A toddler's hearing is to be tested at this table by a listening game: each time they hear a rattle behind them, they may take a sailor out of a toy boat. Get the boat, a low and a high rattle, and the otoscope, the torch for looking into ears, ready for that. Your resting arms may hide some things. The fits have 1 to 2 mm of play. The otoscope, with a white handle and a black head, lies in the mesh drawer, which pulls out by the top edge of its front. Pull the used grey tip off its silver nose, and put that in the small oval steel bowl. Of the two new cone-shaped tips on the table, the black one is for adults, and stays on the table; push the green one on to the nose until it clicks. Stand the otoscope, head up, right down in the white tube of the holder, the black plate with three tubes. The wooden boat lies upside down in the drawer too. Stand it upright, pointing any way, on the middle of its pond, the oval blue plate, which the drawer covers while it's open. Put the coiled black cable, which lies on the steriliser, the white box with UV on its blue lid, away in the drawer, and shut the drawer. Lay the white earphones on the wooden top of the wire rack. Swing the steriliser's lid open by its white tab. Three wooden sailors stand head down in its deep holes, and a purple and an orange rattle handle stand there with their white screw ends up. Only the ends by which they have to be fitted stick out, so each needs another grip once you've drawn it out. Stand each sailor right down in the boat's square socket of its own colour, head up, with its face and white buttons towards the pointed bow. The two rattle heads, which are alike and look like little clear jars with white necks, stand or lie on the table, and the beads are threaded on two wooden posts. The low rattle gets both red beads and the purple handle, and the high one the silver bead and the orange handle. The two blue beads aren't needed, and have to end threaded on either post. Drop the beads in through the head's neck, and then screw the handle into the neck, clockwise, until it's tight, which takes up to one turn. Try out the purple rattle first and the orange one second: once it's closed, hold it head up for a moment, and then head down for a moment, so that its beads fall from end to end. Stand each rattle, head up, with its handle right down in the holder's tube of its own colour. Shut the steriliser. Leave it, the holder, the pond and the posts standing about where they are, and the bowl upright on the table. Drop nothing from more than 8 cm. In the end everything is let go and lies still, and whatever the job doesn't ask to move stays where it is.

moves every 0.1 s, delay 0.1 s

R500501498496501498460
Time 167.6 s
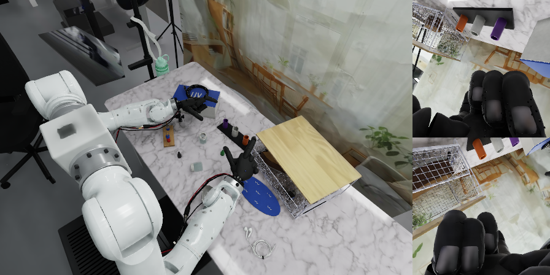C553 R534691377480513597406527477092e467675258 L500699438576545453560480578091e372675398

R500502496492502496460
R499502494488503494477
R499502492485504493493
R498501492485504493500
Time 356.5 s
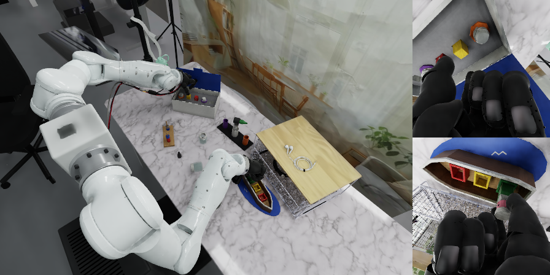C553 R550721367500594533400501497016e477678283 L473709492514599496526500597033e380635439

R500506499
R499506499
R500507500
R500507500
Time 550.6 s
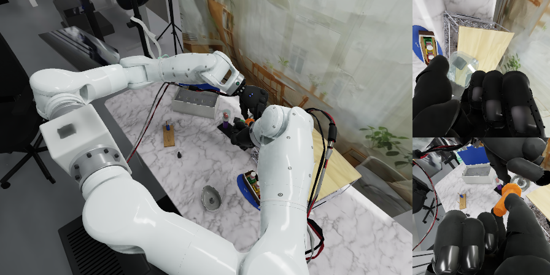C553 R534644370536552578575434508013e524607259 L545657395512599506596490474042e431631427

R504503503e501490502
R506502503499501499491
R504501503
R503501503
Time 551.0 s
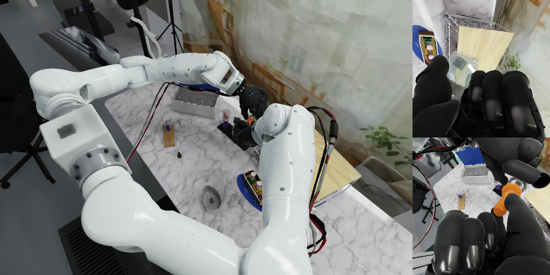C553 R535645372537552577575434509013e525606260 L545657395512599506596490474042e431631427

R504502504
R504503504
R503504504e501492503
R502506504e501492504
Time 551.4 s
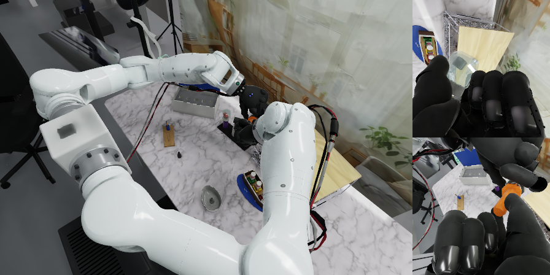C553 R536646374537552577575434508013e526605262 L545657395512599506596490474042e431631427

R503505504
R503503504
R503503504
R503504505
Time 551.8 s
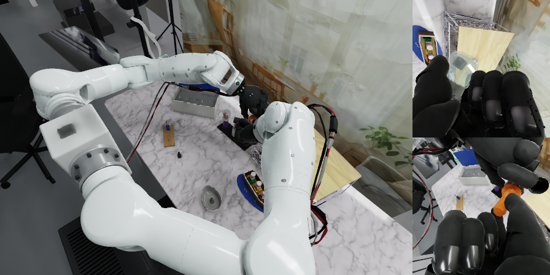C553 R537647375537552577575434509013e526603264 L545658395512599506596490474042e431631427

R503504504
R502502502e500494501 L500499498
R500500500 L500499497
R500500500 L500499496
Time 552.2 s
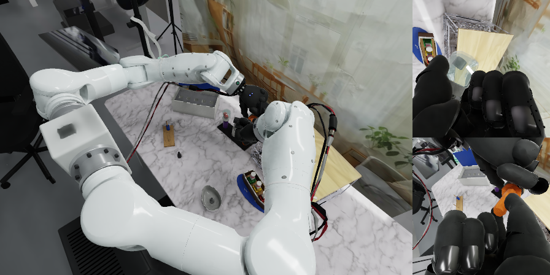C553 R537648376537552577575434509013e526603265 L545658396512599507596490475042e431631427

L500499496
L500499497
L500499497
R500500500502502504491 L500499497
R500500500503504507491 L500499497
R501501500505507511491 L500499497
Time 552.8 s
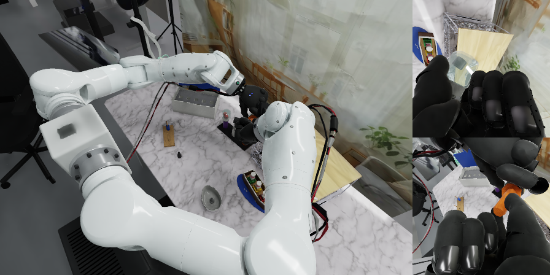C553 R537648376537552577577437506013e526602264 L545658396512599507596490475042e431631427

R501501500507510513491 L500499498
R501502500507511514491 L500499498
R500501499507510515491 L500499498
R500501499507510515491 L500499498
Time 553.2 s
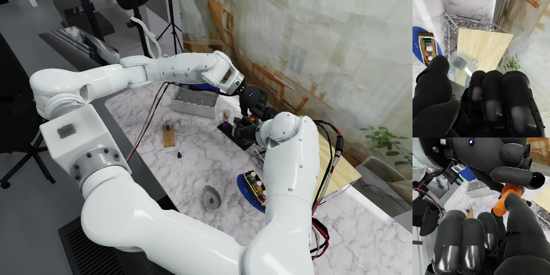C553 R537648376536553577589456488013e525606260 L545658396512599507596490474042e431631427

R501502499507511515491
R500502500506511515491
R500502500506510514491
R500502499507510514491
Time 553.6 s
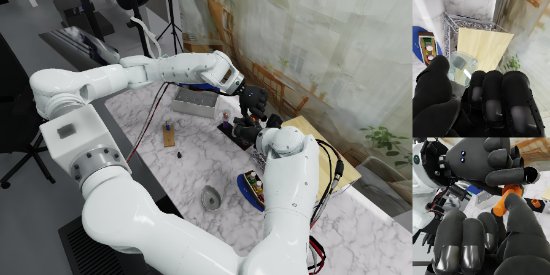C553 R536647377536553576593478471013e523609256 L545657396512599506596490474041e431631427

R500502499507510515491
R500502499506510515491
R500502499506510514491
R500502499506510515491
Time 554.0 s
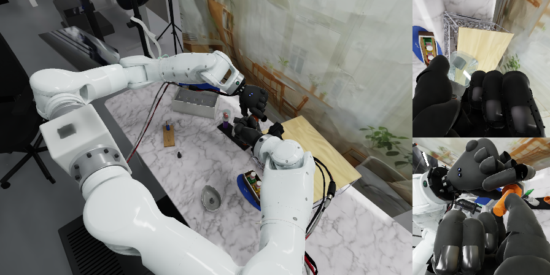C553 R536647377535554576591499458013e521611252 L545657395512599506596490474041e431631427

R499503499507510515491
R499503500507510515491
R499503500506510515491
R499502499506510515491
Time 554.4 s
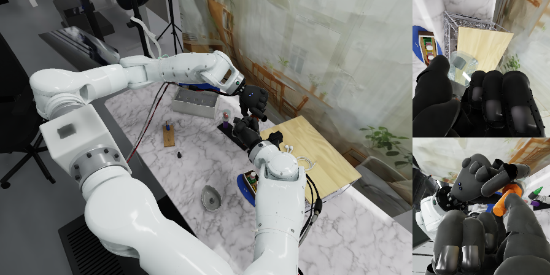C553 R536647377535554577581524446013e519613249 L545657395512599506596490474041e431631427

R498502498506510515491
R498502499506510515491
R499502500506510515491
R499503500506510514491
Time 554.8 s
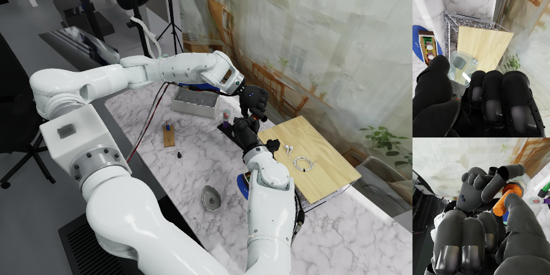C553 R536647377534555576562548438013e518615246 L545657395513599506596489474041e431631427

R498503499507510514491
R498502499507510515491
R498502499506510516491
R498502500506510515491
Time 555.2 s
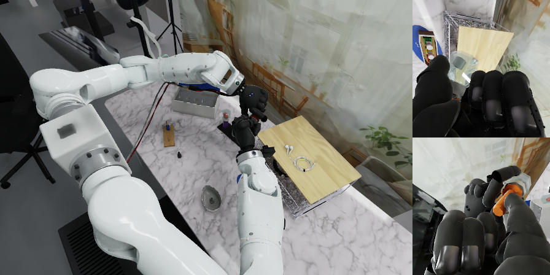C553 R536647377533555577540566436013e517617246 L545657395513599506596489474041e431631427

R499503501506509515491
R500504503507509515491
R499504502507510515491
R498503500506510515491
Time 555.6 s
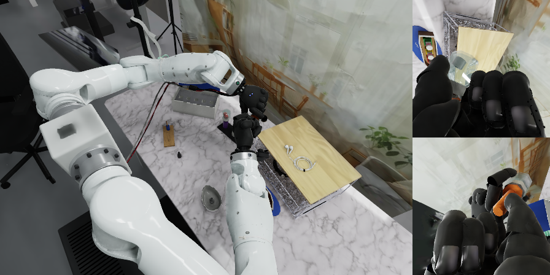C553 R537647378533554577518577438013e517618247 L545657395512599506596490474041e431631427

R498502500506510515491
R498502500506510516491e500512503
R498502500506509516491e500514504
R499502500507509515491
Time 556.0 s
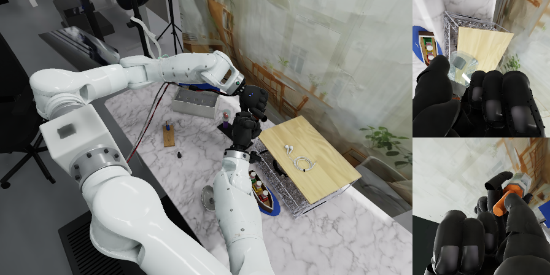C553 R537647378532555577487583446013e518622249 L545657395512599506596490474041e431631427

R498502501507510515491
R498502501506510516491
R498502501506509515491
R498501500507509515491
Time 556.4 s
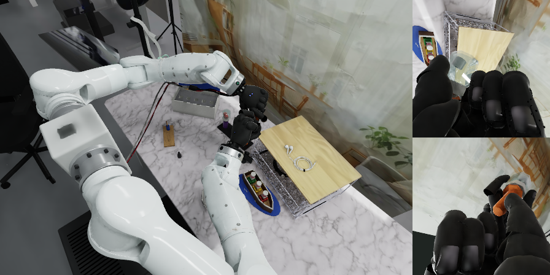C553 R537647378532554578462583458013e518628252 L545657395512599506596490474041e431631427

R498501500507509515491e497521508
R499501501507510515491e490535506
R499501501507510516491
R499501500507510516491
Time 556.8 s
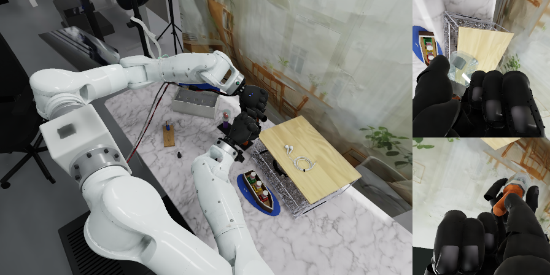C553 R537647378531554578440575473013e516638256 L545657395512599506596490474041e431631427

R499501499508510516491
R499501499508510516491
R500501500507510516491
R500501500508510516491
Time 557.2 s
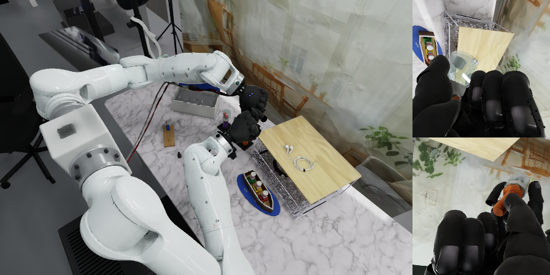C553 R537647378531553579422561490013e508654262 L545657395512599506596490474041e431631427

R500501500508510516491e471537525
R500501500507510516491
R501502502507510516491
R501503503508510515491e471527535
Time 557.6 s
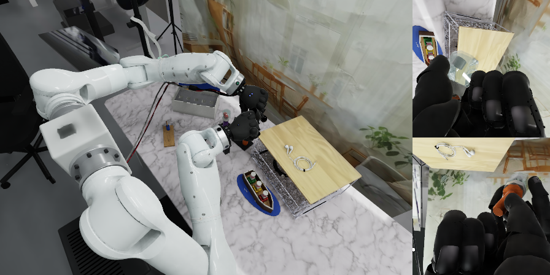C553 R538647378531553579410542508013e497667273 L545657395512599506596490474041e431631427

R501502502508510515491e465526537
R500503500507510516491
R500503500507510517491
R500503500507510516491e459514544
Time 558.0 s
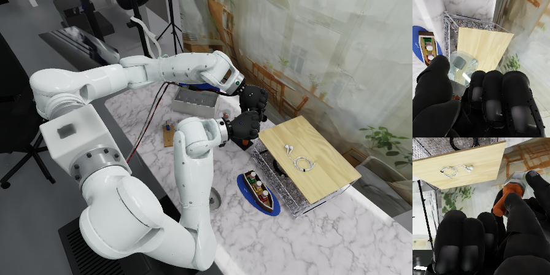C553 R538647378532551580405520525013e485675288 L545658395512599506596490474041e431631427

R500503501507510516491e453511548
R500504500505506511491
R500504501501501504491
R500504500
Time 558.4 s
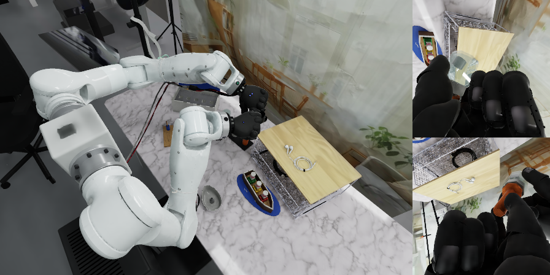C553 R538646378532550580406505534013e475678299 L545657395512599506596490474041e431631427

R499503500
R500500500500500500491
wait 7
R500500500500500500533
R500500500500500500533
R500500500500500500520
L501502503
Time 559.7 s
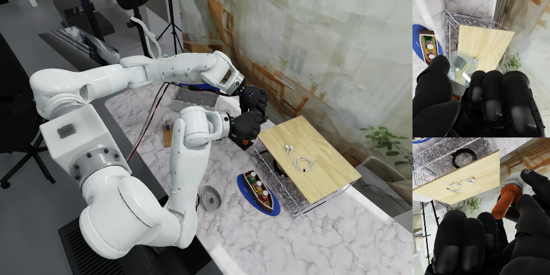C553 R538647378532551580406505534037e475678299 L545657394513599506596489473041e431631427

L501502503
L500501502
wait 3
R497501497498501500500
R495501494497501500500
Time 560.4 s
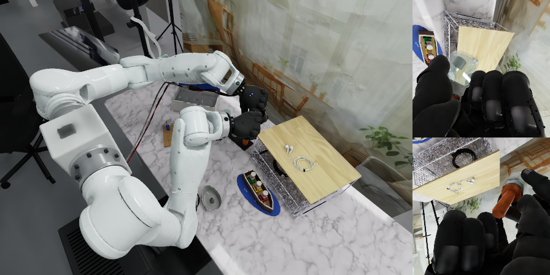C553 R538647378533551579406506535038e473678300 L545657395513599506596489474041e431631427

R493502495498501501500e473503510
R494501495498501500500e467503513
R495503497
R499502498492489484500
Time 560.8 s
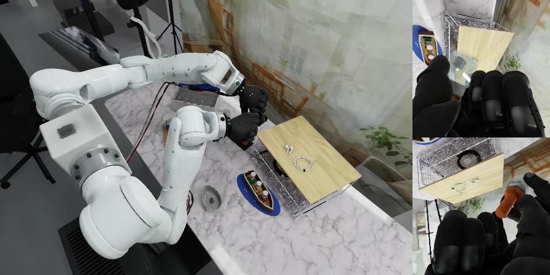C553 R536647376533554578407507535038e468679296 L545657395513599506596489474041e431631427

R501500498484477467500e522504423
R500504495480473461500e525494408
R498505496481473461500
R501505495480474460500
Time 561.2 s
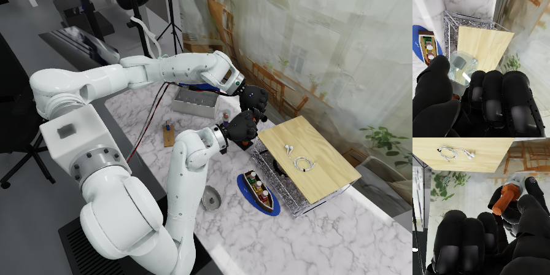C553 R535646377532552579420559494038e477675271 L545657395513599506596489474041e431631427

R502505496480474461500
R503505496480474461500
R504505496480474460500
R506505496480474461500
